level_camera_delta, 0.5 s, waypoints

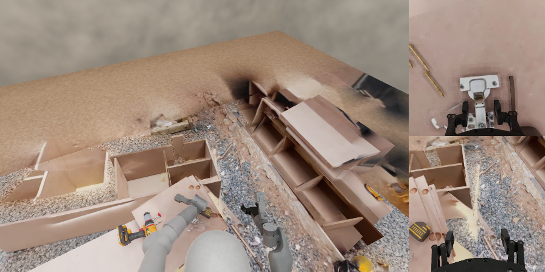R 272 1099 530, -11 58 81, 99 0 13, 70. L -60 1342 569, -22 97 11, 47 0 88, 40. Camera 1403, 1 72 69, 100 -2 0

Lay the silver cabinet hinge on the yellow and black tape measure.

L499448501500500500460
